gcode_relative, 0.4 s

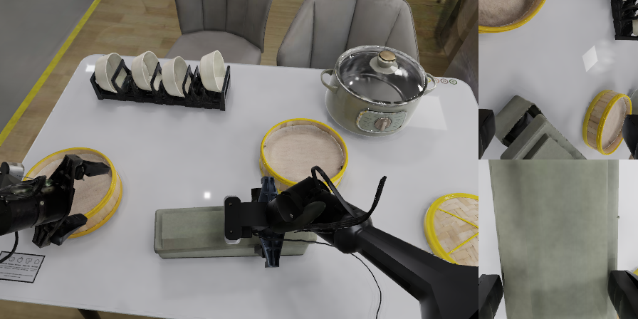R 312 -25 98, 24 28 -93, 96 11 27, 72. L 300 279 205, 62 -29 -73, 61 -40 68, 89. Camera 13 -6 734, 59 4 -81, 7 -100 0

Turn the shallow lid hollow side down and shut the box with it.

T1 G91 G1 X1.6 Y0.7 Z-9.5 A0.3 B0.7 C-0.6 S31.3
T2 G91 G1 X0.0 Y0.0 Z0.0 A0.0 B0.0 C0.0 S89.4
